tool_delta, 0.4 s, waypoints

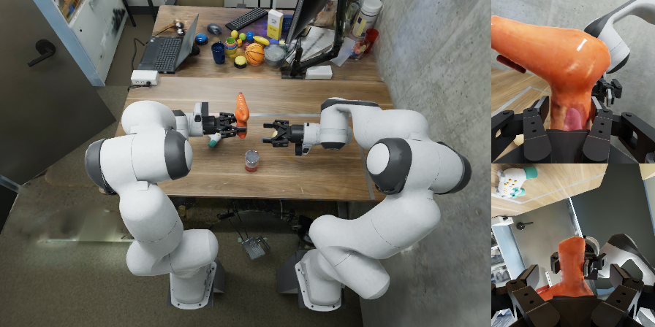R 79 897 607, -99 9 11, -13 -28 -95, 85. L -10 877 631, 99 9 9, 11 -26 -96, 49. Camera 1156, 0 89 46, 100 -1 0

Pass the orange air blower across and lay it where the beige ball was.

R500496555500500500501 L500502500500500500460
